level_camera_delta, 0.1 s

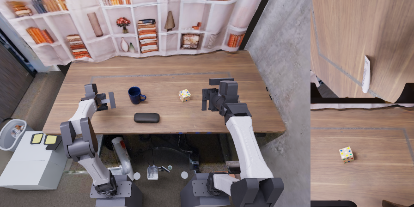R 254 678 445, -2 66 75, 100 0 3, 74. L -406 811 554, -19 81 55, 14 58 -80, 46. Camera 913, -2 83 56, 100 3 0

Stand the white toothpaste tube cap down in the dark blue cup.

R500500500 L492519498494502504501
